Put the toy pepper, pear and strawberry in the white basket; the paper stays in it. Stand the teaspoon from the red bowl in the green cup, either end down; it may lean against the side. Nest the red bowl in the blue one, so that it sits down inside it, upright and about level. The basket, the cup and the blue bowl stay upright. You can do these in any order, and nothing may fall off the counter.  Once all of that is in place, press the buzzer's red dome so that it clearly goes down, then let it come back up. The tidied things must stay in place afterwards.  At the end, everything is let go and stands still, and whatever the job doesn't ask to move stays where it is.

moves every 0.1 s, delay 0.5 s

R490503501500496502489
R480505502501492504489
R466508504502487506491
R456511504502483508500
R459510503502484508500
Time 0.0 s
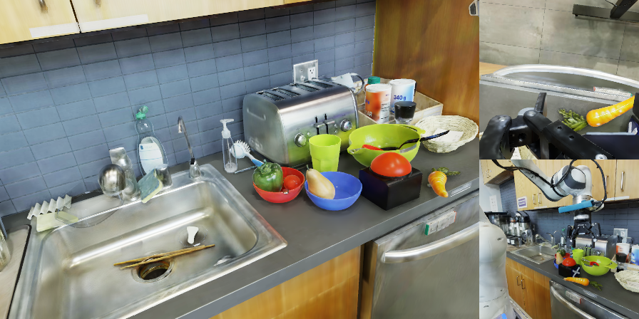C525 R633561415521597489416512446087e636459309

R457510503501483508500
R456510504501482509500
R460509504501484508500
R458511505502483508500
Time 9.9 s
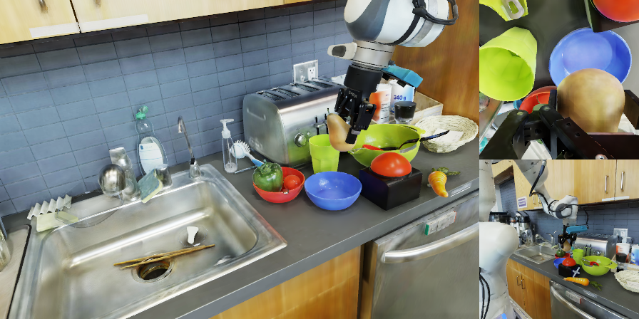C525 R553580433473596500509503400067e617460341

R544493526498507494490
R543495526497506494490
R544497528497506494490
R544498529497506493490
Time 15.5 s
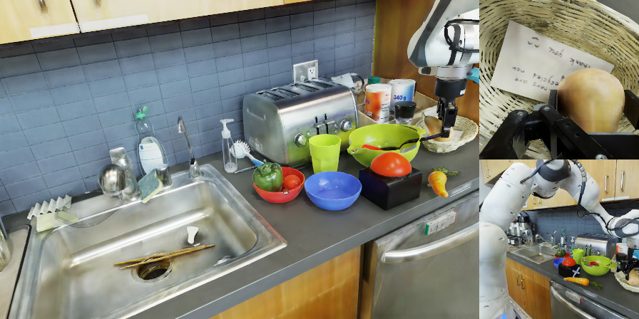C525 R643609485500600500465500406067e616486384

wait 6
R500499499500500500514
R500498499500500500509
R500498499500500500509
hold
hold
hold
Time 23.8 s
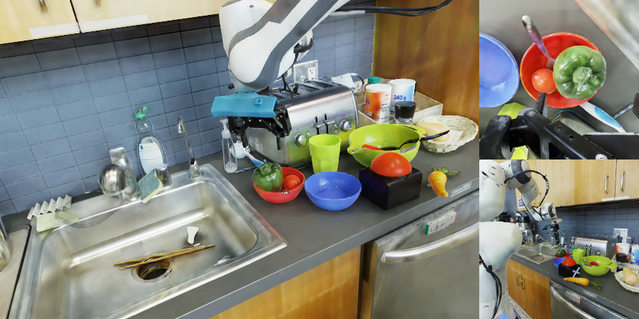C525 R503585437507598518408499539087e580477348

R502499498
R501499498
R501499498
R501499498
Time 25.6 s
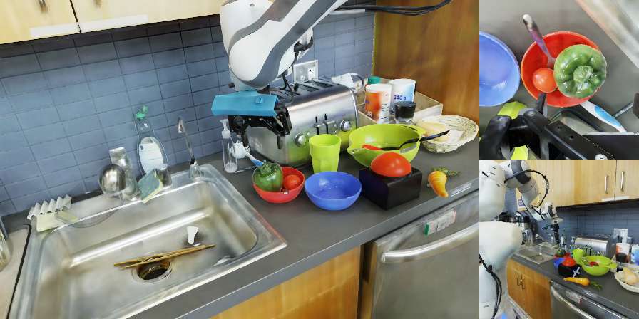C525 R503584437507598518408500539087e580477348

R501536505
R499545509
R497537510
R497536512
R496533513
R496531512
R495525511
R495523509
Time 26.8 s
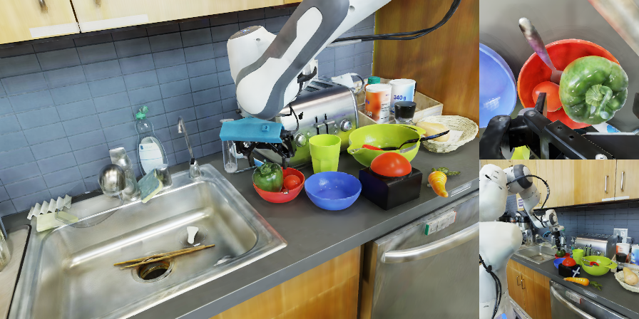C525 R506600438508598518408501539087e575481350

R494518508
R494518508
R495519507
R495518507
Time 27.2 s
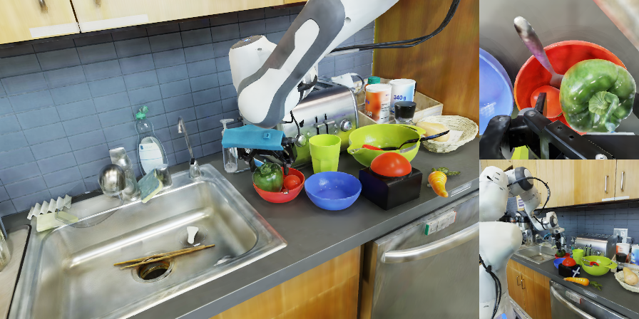C525 R506604439508598518408501539087e574483351

R495516506
R495514506
R494512506
R494511506
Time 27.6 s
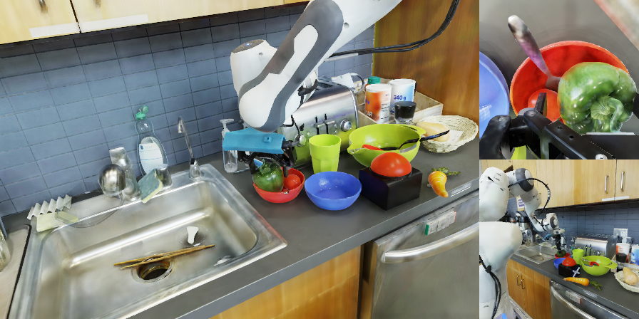C525 R506606439507598519408500539087e573484352

R495510506
R496507506
R496503504
R496499502500500501460
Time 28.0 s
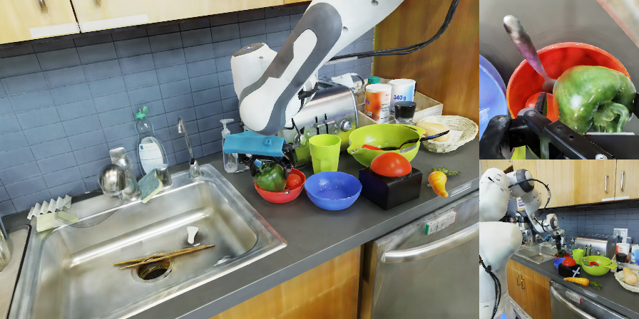C525 R506607439508598519408500539087e573485352

R497496501500500501460
R498495500500500501460
R502498498499500500460
R502498497499500500460
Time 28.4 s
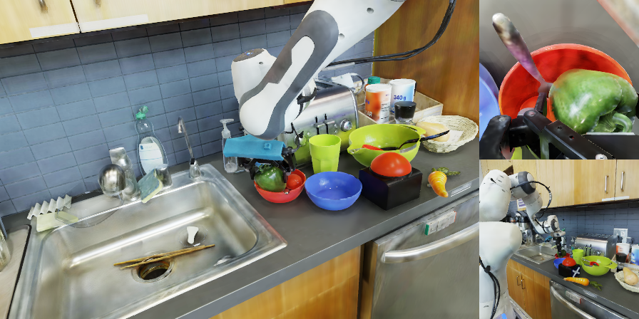C525 R506610441507598518408500539087e572487354

R502498497500500500460
R502498497500500500460
R502498497
R502498497
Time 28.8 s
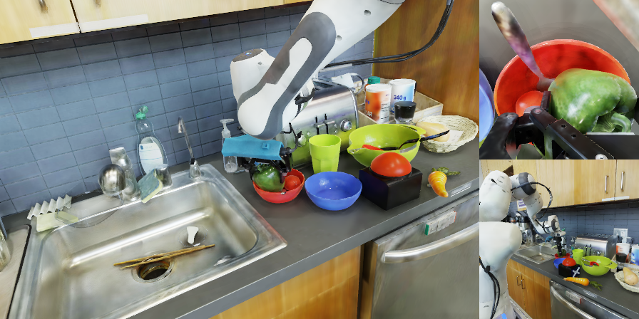C525 R504610442506598518408499539079e571488355

R502498497
R502498497
R502498497
R502499498
R502499498
R502499499
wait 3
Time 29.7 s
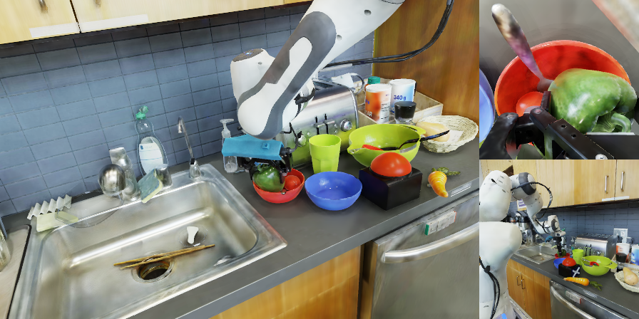C525 R504610441506598518408499538079e572487355

hold
hold
hold
hold
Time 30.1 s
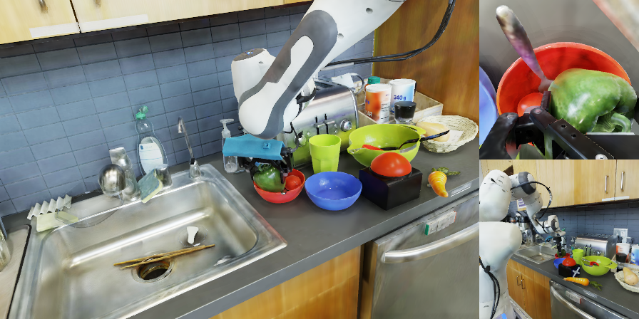C525 R505610441506598518408499539079e572487354

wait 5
R499486499
R498472496
R497451492
R498436487499502499490
R505428486498503498490
R511425487498504498490
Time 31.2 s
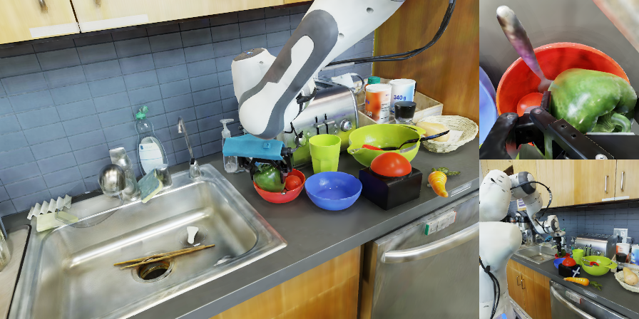C525 R505610441506598518408499538079e572486354

R526432495499505498490
R539441501499505499490
R548460506499505499490
R553476508498505499490
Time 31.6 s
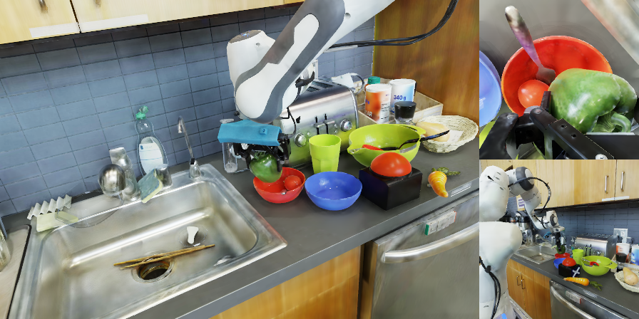C525 R503598440505598519407498537079e576482351

R550487508498504498490
R549494509498503498490
R548497510
R546498511
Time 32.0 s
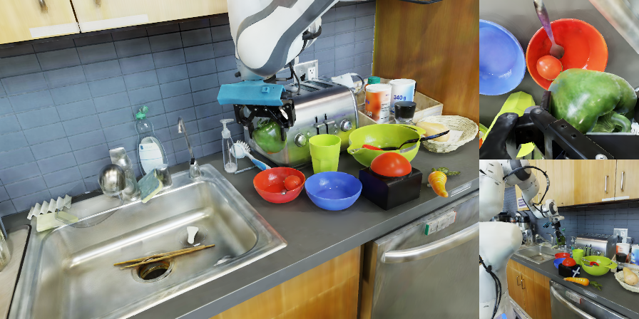C525 R510575440506598520409498541079e586473347

R545498513498501500490
R545497515
R543497516
R544497516500501501490
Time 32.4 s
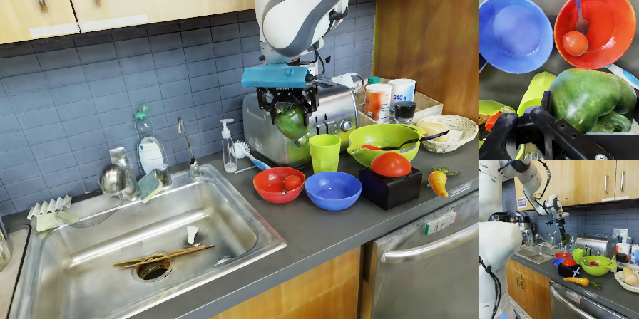C525 R524573443509598519411499545079e593468346

R544497516
R542497515
R543496516500500501490
R543496517500501501490
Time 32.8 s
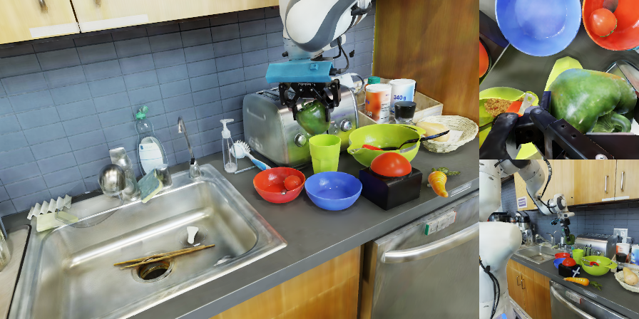C525 R538573447510598517412501547079e598466347

R542496517
R543496517500501501490
R543496517
R543496517500501501490
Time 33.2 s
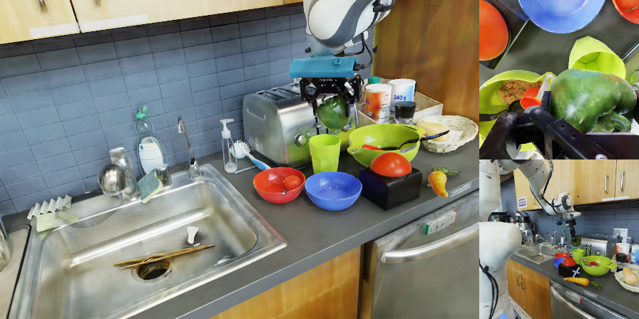C525 R551573452511598517413501549079e603464347

R543496518
R543496519501501501490
R542496519
R542496519500501501490
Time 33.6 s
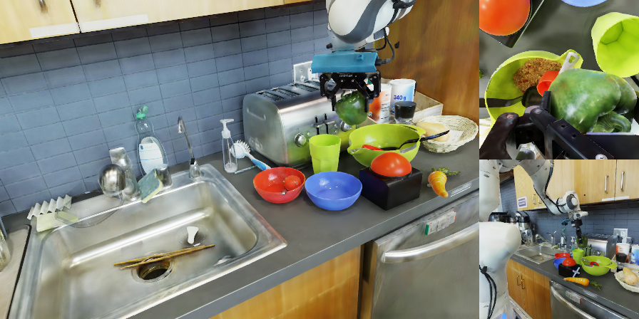C525 R565573457511598516414501551079e608463347

R543496519
R541496518500501501490
R541497519
R540497520500501501490
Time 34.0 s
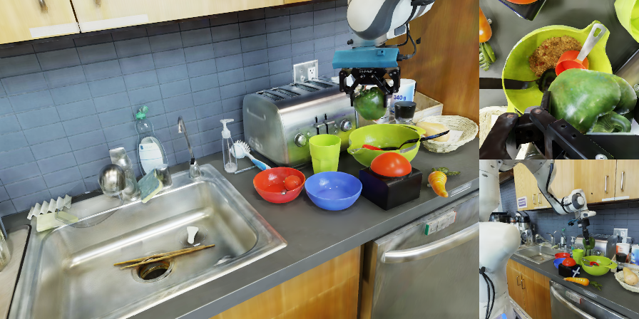C525 R578573462512598516415501553079e611463348

R539498520
R540498522500502502490
R540498524
R540499526500502501490
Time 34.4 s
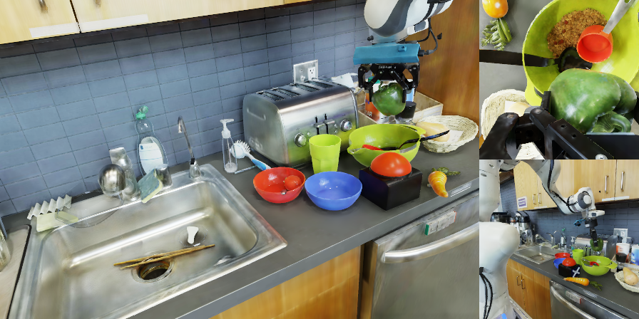C525 R593573466513598516416502555079e613463349

R541499528
R541499530501502500490
R541499531
R542500532501502499490
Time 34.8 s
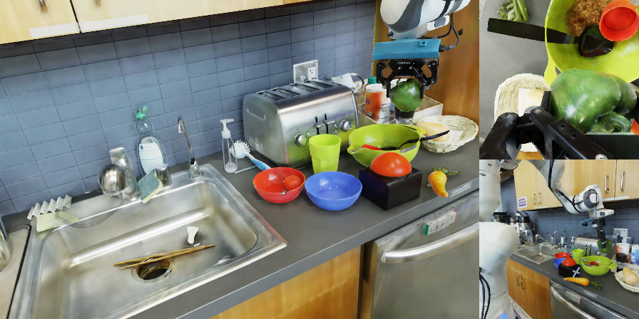C525 R606572470513598516417502556079e616463350

R543500532
R541501532500501499490
R541506533500501499490
R541510533500502499490
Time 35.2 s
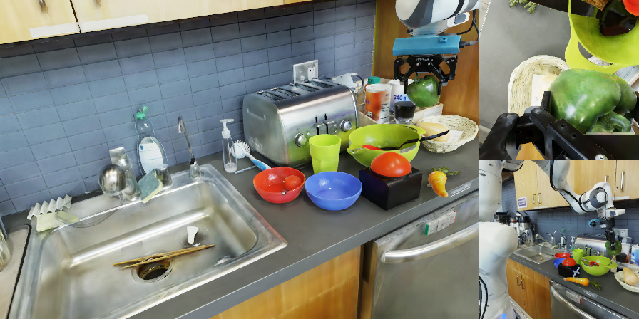C525 R619572473512598515419501558079e617464353

R540514533
R537522533
R533529532500501500490
R529533531500501500490
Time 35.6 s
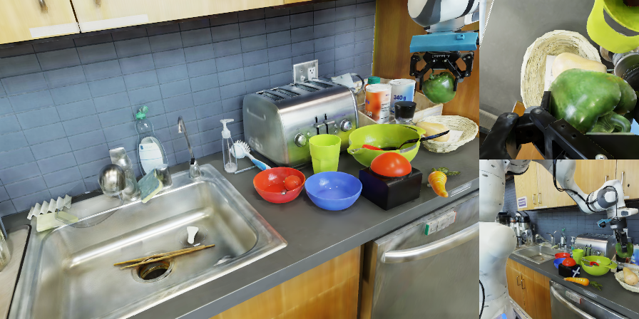C525 R632572478513598516420501560079e617466357

R523539530
R518542529500501500490
R514542527
R509533524
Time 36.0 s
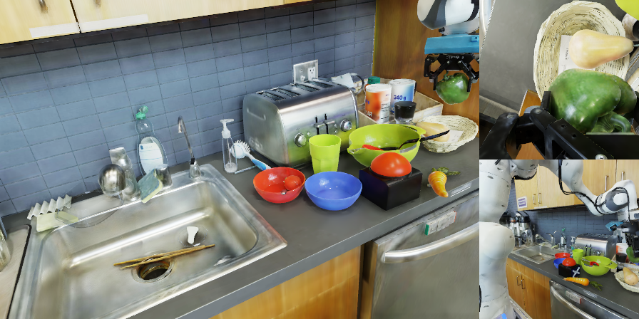C525 R645576483514598515422502562079e616469364

R507529523
R505524521
R504522520
R504520519
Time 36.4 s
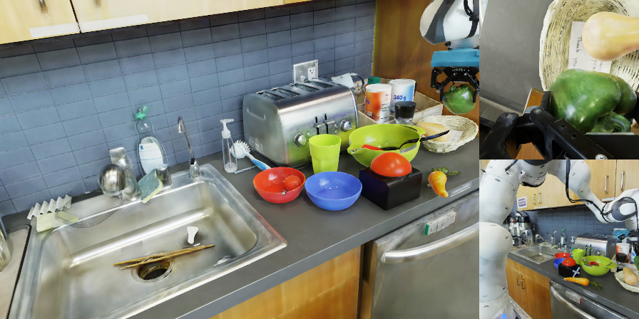C525 R652587487515598514423502564079e616475372

R504518518
R503516517
R502514516
R502513516
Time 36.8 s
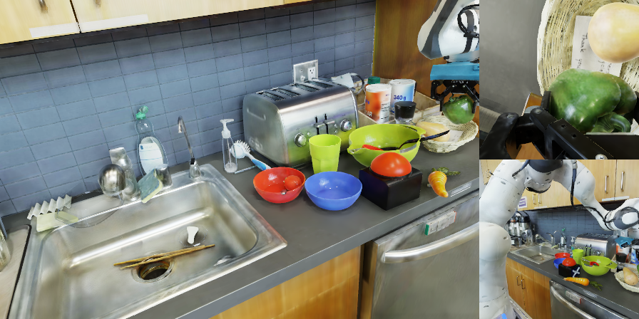C525 R655595489516598513423503564079e615480378

R502513516
R502513515
R501511515
R501508514
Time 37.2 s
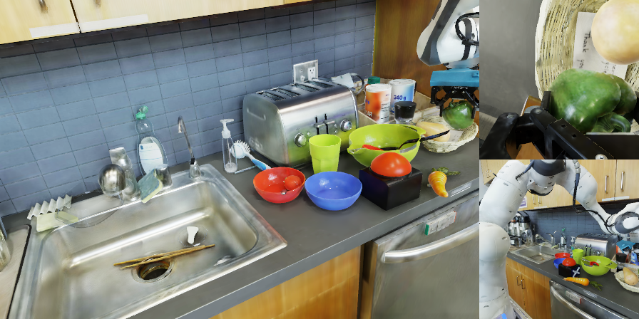C525 R656600490516598513423504564079e615482380

R500506514
R500505514
R499504513
R499505513
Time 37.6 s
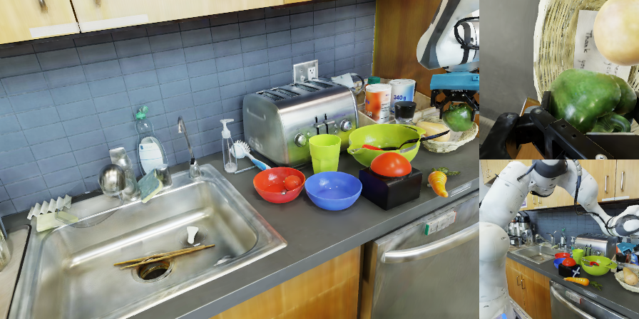C525 R656602491516598513423504564079e615484382

R500505511
R501504508
R501503504
hold
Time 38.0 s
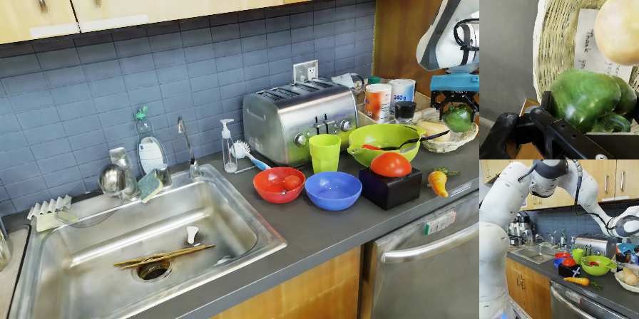C525 R657603491516598514423504564079e615484382

R499499499
R498498498
R499498497
R499498497
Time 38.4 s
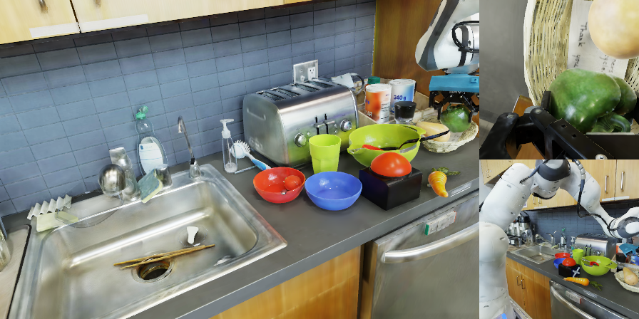C525 R657604494514598515423502564079e616486384

R499498497
R499498497
R499498497
R499498497
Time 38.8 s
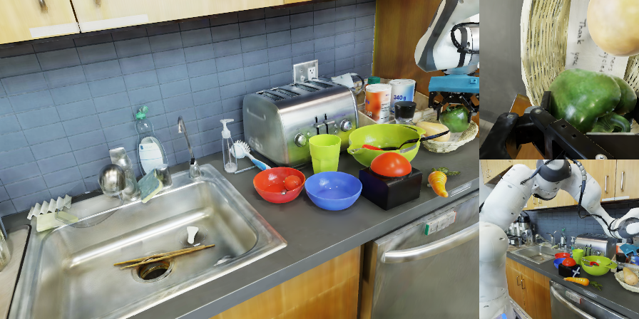C525 R657604495515598515423502564079e616487385

R499498498
R499497498
R499498498
R500498498
R500499498
R500500498
R500501498
R500501498
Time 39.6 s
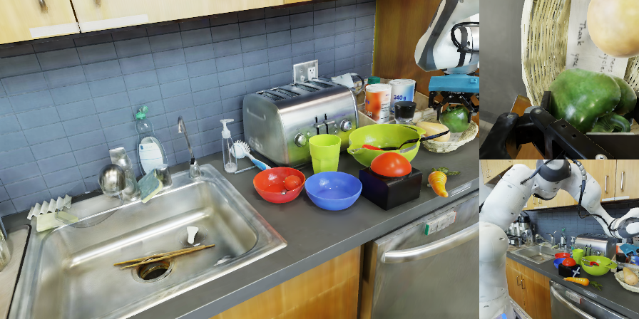C525 R657604495514598514423502564079e616487385

R500501498500501499514
R500501498500501499508
R500500499500501499508
hold
hold
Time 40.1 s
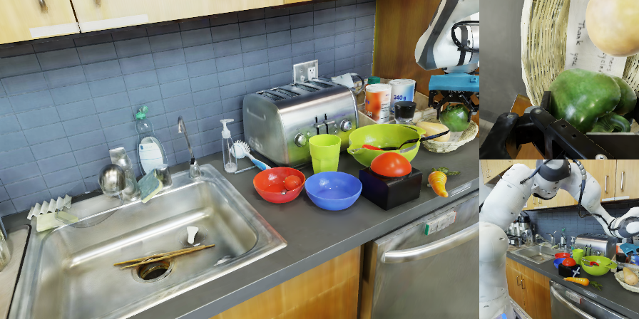C525 R657604495514598514423502564078e616487384

hold
hold
hold
hold
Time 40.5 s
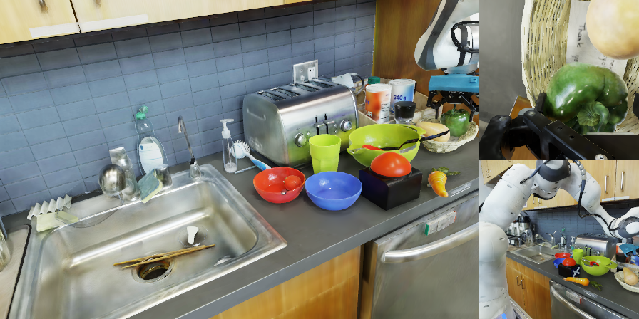C525 R656604494514598514423502564086e616487384

hold
R499487498
R497473496
R490455491501502501500
